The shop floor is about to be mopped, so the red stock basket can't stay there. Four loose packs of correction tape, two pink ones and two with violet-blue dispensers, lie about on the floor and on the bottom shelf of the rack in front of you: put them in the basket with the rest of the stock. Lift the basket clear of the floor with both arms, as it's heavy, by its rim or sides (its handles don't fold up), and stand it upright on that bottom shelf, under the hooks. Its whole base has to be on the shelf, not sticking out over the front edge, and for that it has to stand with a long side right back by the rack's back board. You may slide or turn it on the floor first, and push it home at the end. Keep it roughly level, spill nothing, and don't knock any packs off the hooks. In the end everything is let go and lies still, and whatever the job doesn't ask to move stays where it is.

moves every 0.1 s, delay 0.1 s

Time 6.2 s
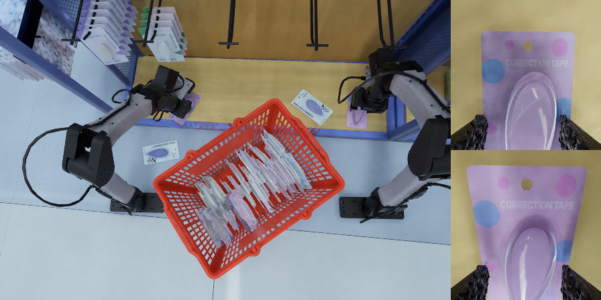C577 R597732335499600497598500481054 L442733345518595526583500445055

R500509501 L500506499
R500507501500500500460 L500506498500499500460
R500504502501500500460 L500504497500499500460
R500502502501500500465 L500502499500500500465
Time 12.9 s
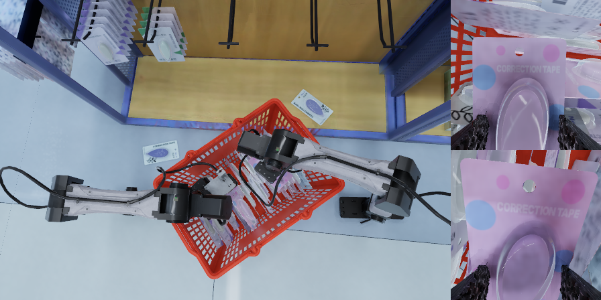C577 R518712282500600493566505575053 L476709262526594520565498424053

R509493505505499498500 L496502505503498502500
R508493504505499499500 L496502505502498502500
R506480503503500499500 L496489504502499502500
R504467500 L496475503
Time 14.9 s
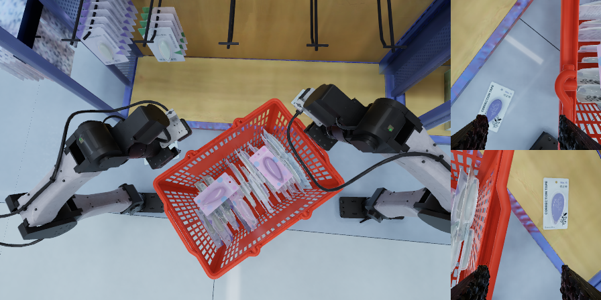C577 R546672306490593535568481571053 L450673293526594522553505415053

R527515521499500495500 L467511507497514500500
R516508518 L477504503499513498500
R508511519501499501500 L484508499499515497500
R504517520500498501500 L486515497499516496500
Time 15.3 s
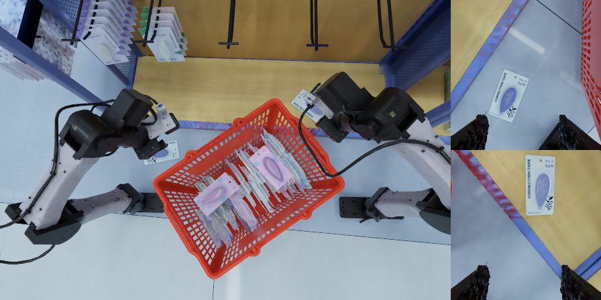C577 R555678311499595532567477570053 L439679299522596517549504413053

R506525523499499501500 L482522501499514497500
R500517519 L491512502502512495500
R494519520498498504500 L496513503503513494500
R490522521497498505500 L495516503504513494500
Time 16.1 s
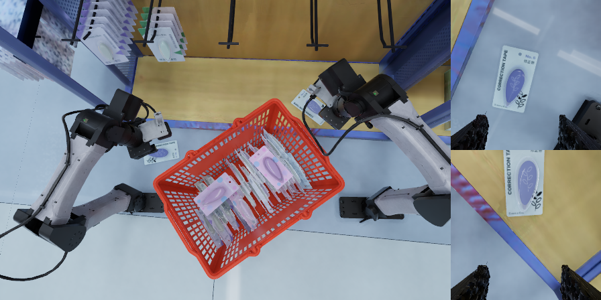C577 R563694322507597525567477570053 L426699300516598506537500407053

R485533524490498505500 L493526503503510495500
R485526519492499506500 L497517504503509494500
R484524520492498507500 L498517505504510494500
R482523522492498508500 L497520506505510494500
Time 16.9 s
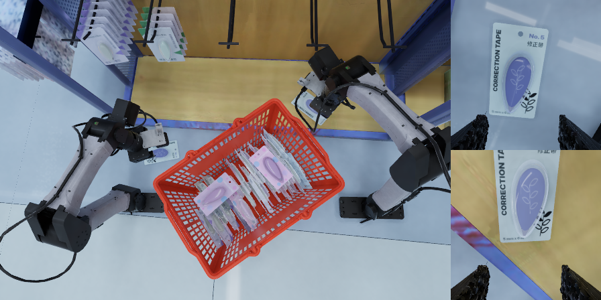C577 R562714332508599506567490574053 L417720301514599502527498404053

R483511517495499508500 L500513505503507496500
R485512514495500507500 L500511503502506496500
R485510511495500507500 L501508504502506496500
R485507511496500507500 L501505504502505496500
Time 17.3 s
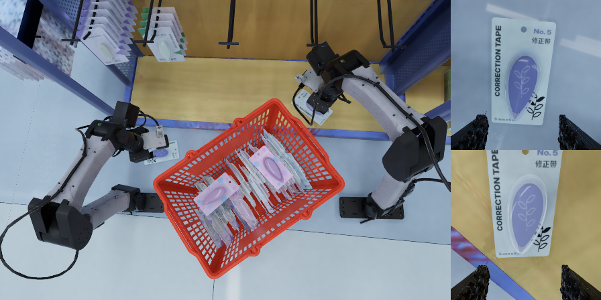C577 R561717336507600503567493574053 L416725301514599502524499403053

R485505510497500507500 L502503504502505496500
R487506509496500506500 L502503503502504496500
R487506508496500506500 L502503502502504496500
R487507508496500506500 L501503502502504497500
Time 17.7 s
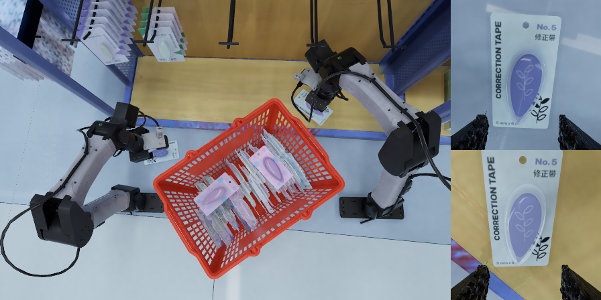C577 R560720338506600501567495574053 L415728302514599502522499402053

R488505505496500506500 L502501502502504497500
R489503504497500506500 L503498503501503497500
R489500504497500506500 L503496502501503497500
R489500504498501506500 L503495502501502497500
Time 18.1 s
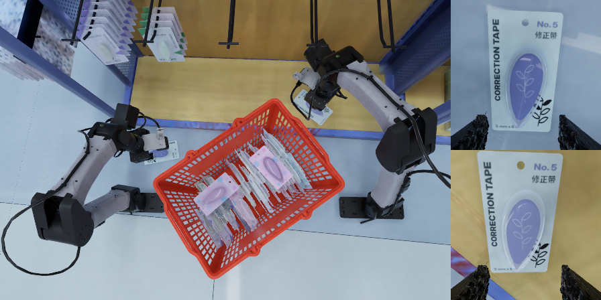C577 R560721339506600500567496575053 L414730302514599502520499402053

R489500503498501506500 L503495502502502497500
R489501502497501505500 L503495502501502497500
R490501502498501505500 L504495502501502497500
R494500500498501503500 L504495501501501497500
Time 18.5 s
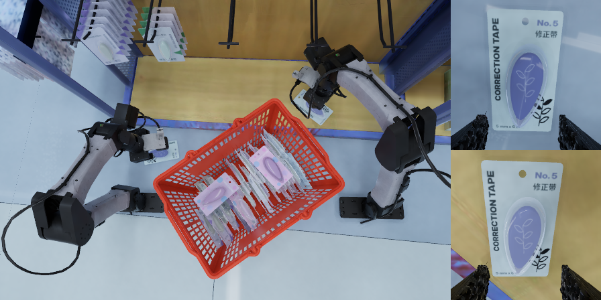C577 R558721340503600499567499575053 L414730302514599502519499402053

R498500497 L504495501501501497500
L504495501501500497500
L503495501
L502496501
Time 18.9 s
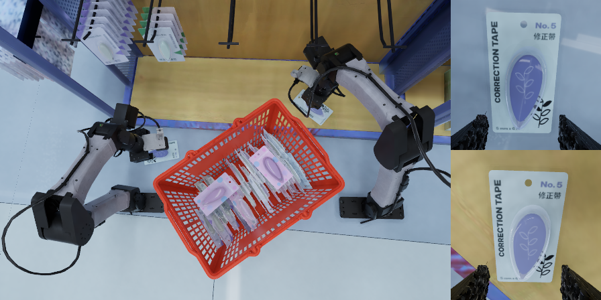C577 R557721340500600498567501574053 L415730302516599502518499402053

L501496501
R502500499 L500497501
R501500499 L500498501
R502500498
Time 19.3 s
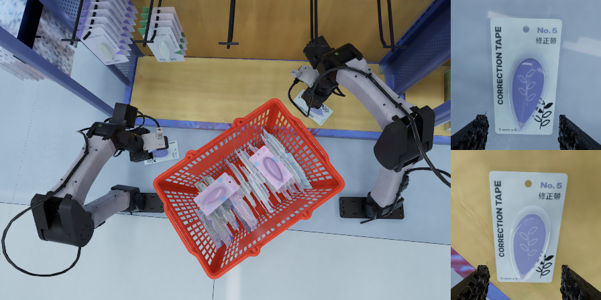C577 R557721341500600499567501574053 L415729302517599503519500402053

R502500498
R502500498 L499500498
L499500498
L500500498
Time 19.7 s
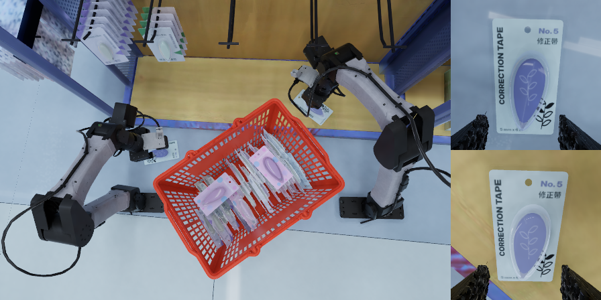C577 R557721340500600498567501574053 L415729303517599504519500402053

hold
hold
hold
hold
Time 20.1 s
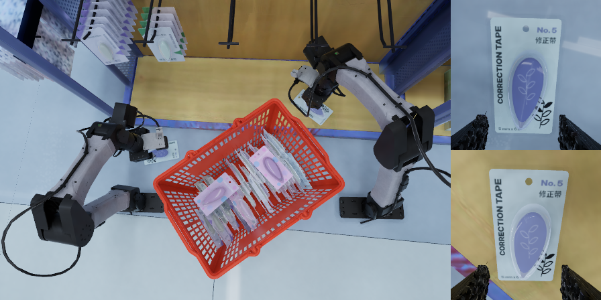C577 R557721340500600498567501574053 L415729302517599503519500402053

hold
R502511499 L502512501
R503519498 L503520503
R504525498500501500500 L503527503500501500500
R501519503 L503527502
R497515509505501502500 L504525502
R495514510505500502500 L504523504
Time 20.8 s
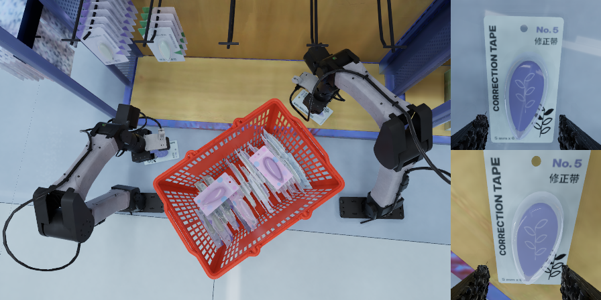C577 R559727337503600493568503573053 L415733302517599502518498402053

R496516509504500502500 L504523503
R496516508504500502500 L503522501
R496516507503500502500 L503520501
R497517506503500501500 L503520501
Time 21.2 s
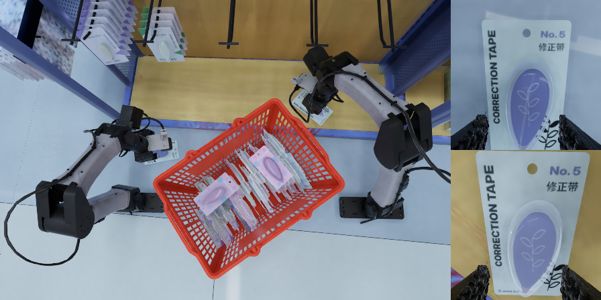C577 R559730338502600495568502573053 L416737303517599502517499401053

R496517507503500501500 L503520500
R497517506 L502520500
R497514506 L501517499
R497511505 L501514499
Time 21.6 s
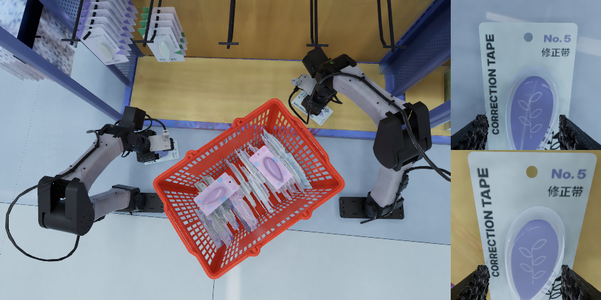C577 R559732338502600495568502573053 L417740303517599502517499401053

R497508506 L501512499
R497508505 L501511498
R497508505 L500511497
R497508505 L500511496
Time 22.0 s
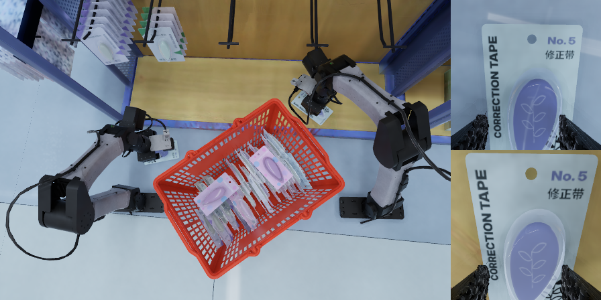C577 R559733338501600496568502573053 L417740304517598503517500402053

R498507504502500501460 L500509497499499501460
R498504502501500501460 L500505499500499501460
R498502501501500501465 L500502501501499501465
R499501500500500500472 L499502500500500501473
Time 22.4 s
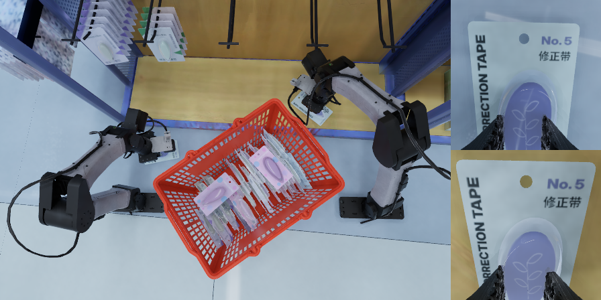C577 R559734339501600497568501573029 L417742303517598502518499402028

R499501500500500500472 L498502500500500501473
R499501500500500500472 L498502500500500501473
L498502500
L498502500
L498502500
L498502500
L498502500
L498502500
L498502500
L498502500
R500491500 L498492500
R500481500 L498482500
R500464493504500500490 L505464501501498499490
R500447487508501501490 L512446504502495498490
R502429477512502501490 L519430505502492496490
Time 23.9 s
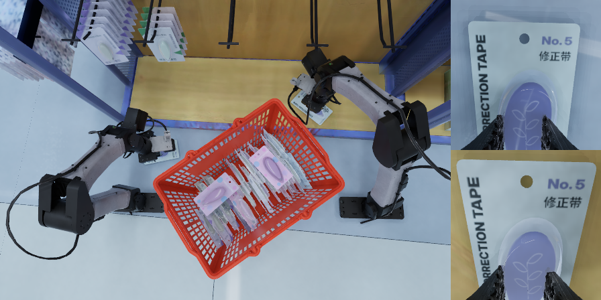C577 R558732339501600498569501572029 L419737304518598505519501402028

R504416470516502501490 L522425499499490495490
R505434473511501500490 L514447491496491496490
R508442471510502499490 L514448486495491496490
R510447469509503498490 L515443484494490495490
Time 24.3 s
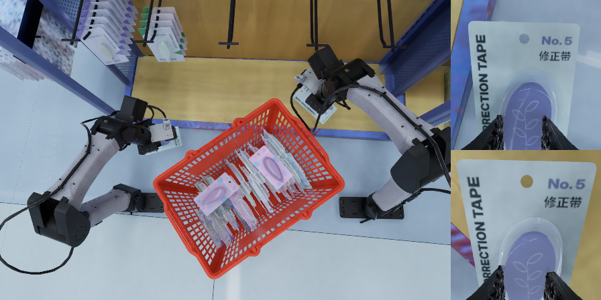C577 R556713335497599513570493571029 L425721308520597510525505403028

R508439463511503498490 L522428487497489493490
R505429460514502500490 L524421489499487492490
R503427460515502501490 L524424483498486491490
R502427462515502502490 L523426479496486492490
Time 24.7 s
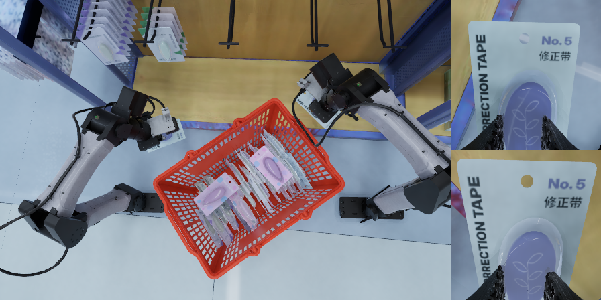C577 R555699325497597523571486569029 L433702308524596514533505406028

R498425465514501504490 L524430476496485492490
R497424466513501507490 L525433475495484492490
R491427464509500510490 L528442470494483493490
R487431462507499512490 L529447467494481494490
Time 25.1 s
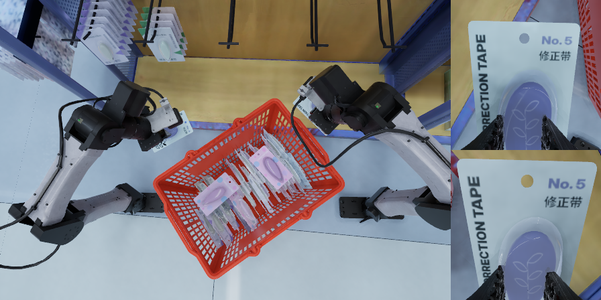C577 R549680316492594533570482569029 L444679304533593518543502410028

R483447462503499511490 L527463465494480496490
R481464463500499509490 L522475467495479498490
R479479466497499508490 L518485470496479499490
R487488477497500505490 L508488483498482499490
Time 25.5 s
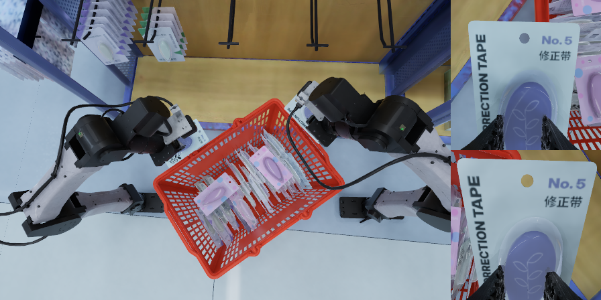C577 R540666306479591537570487571029 L457669291536592516551495414028

R484492477497500505490 L508491485499482499490
R479492475496500506490 L511493482499482500490
R471492469495499506490 L519495474499483500490
R480491477496500506490 L512494483500486499490
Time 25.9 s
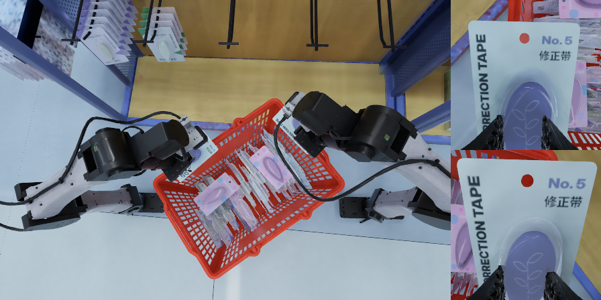C577 R532667300477592533569492572029 L464670282533593516561492421028

R484498478495501503490 L508499487500483500490
R486504478493501502490 L508503487500482500490
R482510475492500500490 L514509479499483502490
R486506479493499500490 L510507486500486502490
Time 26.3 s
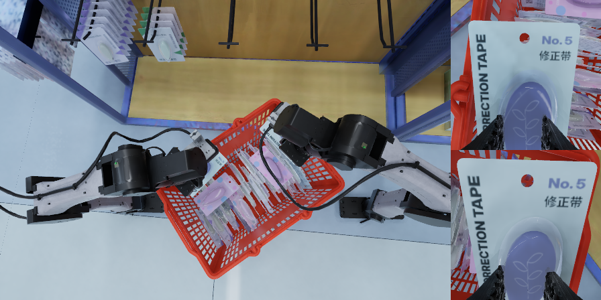C577 R524671294477593527569496572029 L470673274529594517569491429028

R491512482492499498490 L508514491500484503490
R496519484491500496490 L506519493500482503490
R496526482490499494490 L508526489499481504490
R498536482488499491490 L509532491499481504490
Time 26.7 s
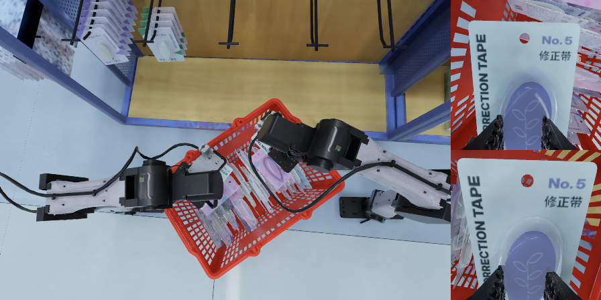C577 R520679290483597519570498572029 L473681266519597516579494439028

R498539483488499490490 L508533495499480504490
R498538486488499491490 L506532498499480503490
R498537487489498492490 L506532499499481503490
R498537488489498493490 L505533499499482503490
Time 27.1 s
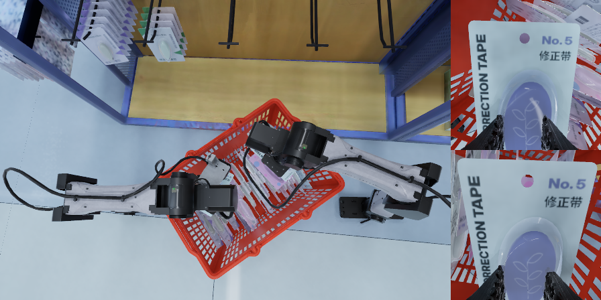C577 R521692286496600507569498572029 L474692263510598516588499453028

R499529490491498495490 L504527500499485502490
R498525493494498498490 L504524500500490500490
R497521495497498501490 L503522501500495499490
R498515496499498503490 L503517501501497498490
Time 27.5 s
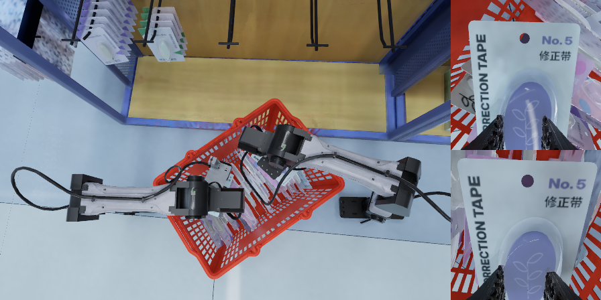C577 R521705284504600499569498572029 L475704263504599516594502465028

R497509497499498504490 L503511502
R495500498500498505526 L502507502501499499526
R497498498500498503526 L501507502501500500527
R497498498499498503523 L501507502501500501523
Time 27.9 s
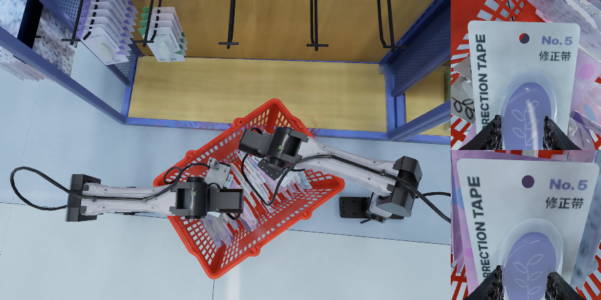C577 R521708284504600498569499572041 L475706263506599516594499466041

R499497499 L499504502
R500497498 L497504502
R501497498 L497504502
R501497498 L497504502
R501484498 L498491502
R501471498 L498478502
R498459497504500507509 L492459506504499498508
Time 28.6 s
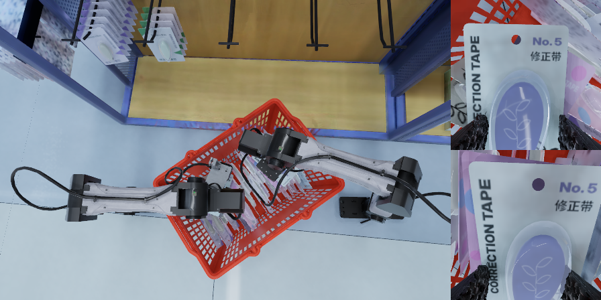C577 R520708284502600498569500572053 L476706263507599516594499466053

R498452494508502511509 L485442510507497493508
R508450494511505514500 L474429516510496488505
R513442496514507518500 L466419520513495485500
R513454501512507514500 L470435518511496489500
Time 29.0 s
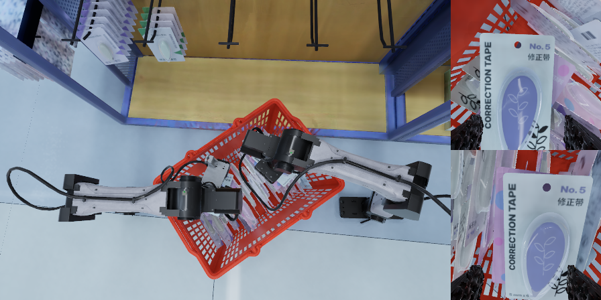C577 R518698282492600503569503572061 L476694264513597519595493468061

R515457508513508515500 L466442521512495490500
R514461512514509516500 L461448525513494491500
R516462513515509518500 L455454530514493491500
R515457515515509520500 L451457534514492490500
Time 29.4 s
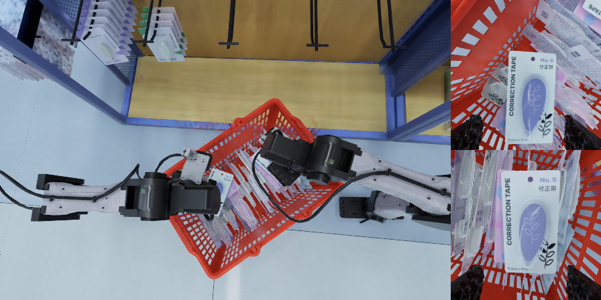C577 R523686282479597514572506569061 L469680269523593528594486470061

R513459516515509520500 L451466535513491492500
R512466518514509518500 L450480534513492496500
R514474520513510517500 L450491532512493500500
R516475522512511518500 L449494532512494500500
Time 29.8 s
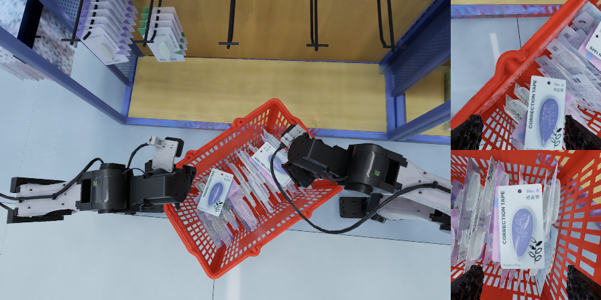C577 R529678283465590525573509567061 L457673278529588538595478479061

R511476520511509515500 L461491525511496499500
R512477520511509516500 L462491523511496499500
R513480521512509517500 L463493523512496499500
R518484523512510517500 L459496526513494498500
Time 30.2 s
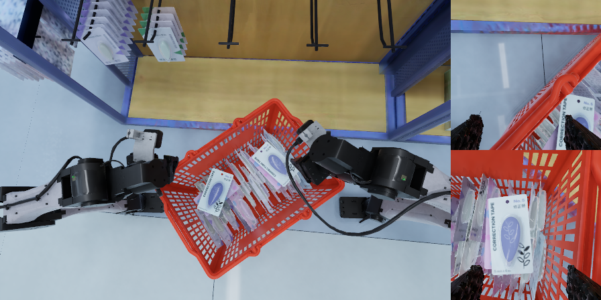C577 R534676286458585533576513563061 L445674285525586545597480484061

R513480520511508516500 L468491522512496497500
R509477519512507515500 L474489519512497496500
R506480518511506513500 L480489517512497497500
R507483517511506512500 L480492516511497498500
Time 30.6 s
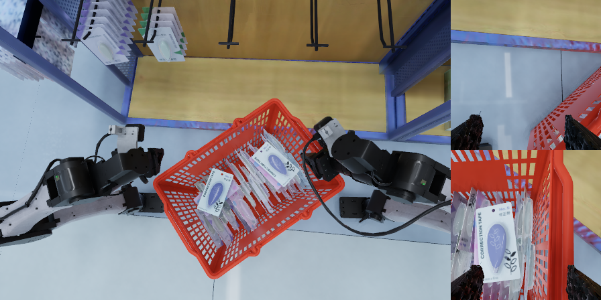C577 R541676290452578541579518558061 L434676291521582553598481491061

R507482516510505512500 L482489514511498497500
R505480515510505511500 L484488512511498497500
R504480513509504510500 L487488510510499497500
R502481512509503509500 L489488509509499498500
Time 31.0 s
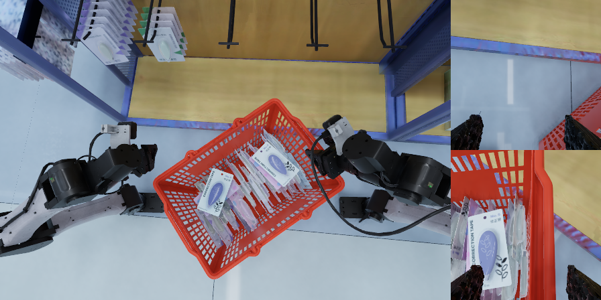C577 R544676292450574546580520556061 L429677293519580557598481493061

R503482511508503509500 L489488510509498498500
R503482511508503509500 L489488509509499498500
R503481510508503509500 L488488509509499497500
R501481508507502509500 L491487508508499497500
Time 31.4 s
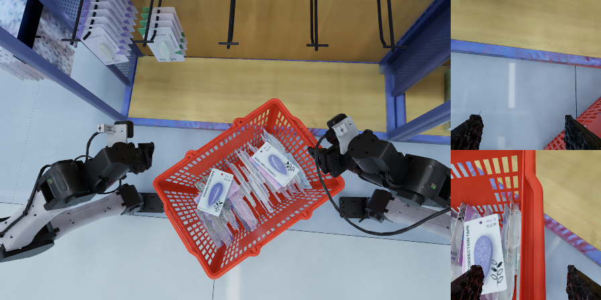C577 R545677293450572548581520555061 L427678295517579559598482495061

R499481507507502508500 L495486505507500497500
R498482507506501507500 L499487503506502497500
R497482506506501507500 L500487503506502497500
R498483506506501506500 L499487504506501497500
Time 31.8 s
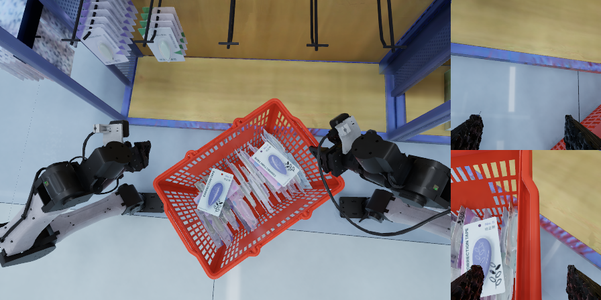C577 R546676294449570550581520555061 L425677296517578561598481496061

R498483505505501506500 L499487503506501496500
R499485505505501505500 L499488503505501497500
R499488504504501504500 L499491503504500497500
R499492503502501502500 L499493502503500498500
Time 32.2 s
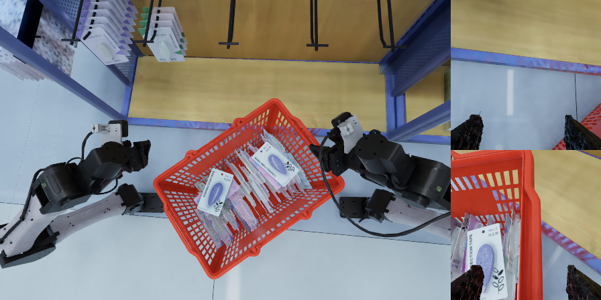C577 R545673294446566552580522556061 L425676296519575563598480494061

R500495503 L500494501
R501497502 L500496501
R501497502 L500496501
R500497501 L500497500
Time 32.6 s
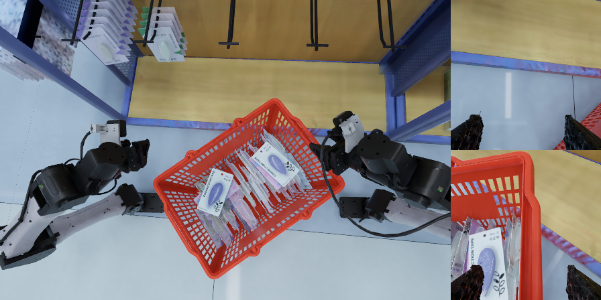C577 R545673295446565553580522555061 L425675296520575564598479493061

R500497501 L500497500
R500497500
hold
hold
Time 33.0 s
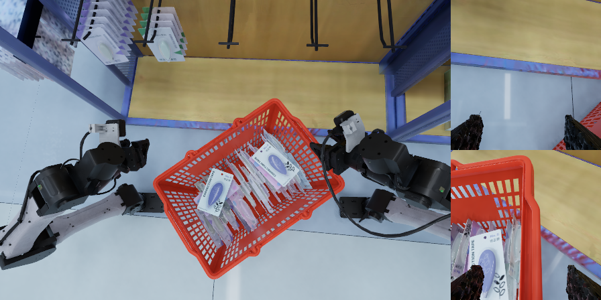C577 R545672295445564553580522555062 L425674296521574564597479493061

R500502500
R500502499
hold
hold
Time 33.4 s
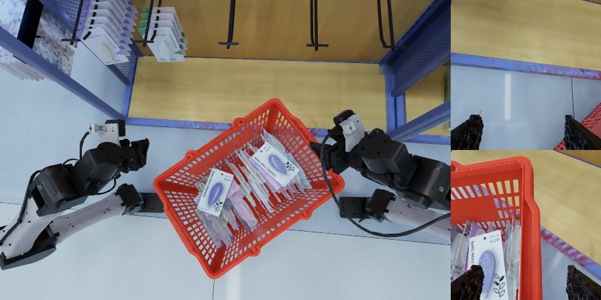C577 R545672295446565554581522555062 L425674297520574564598479494061

hold
hold
R501502499
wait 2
R496513502
R491525505
R487534507
R484538508
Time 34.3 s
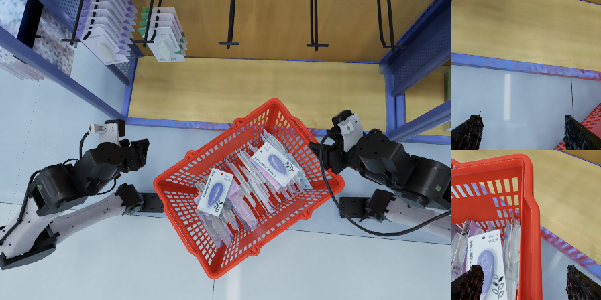C577 R545675296446566553581522555062 L425674297520574564597478494061

R483528509
R484520509502500504500
R487513507502500504500
R489510505502500504500
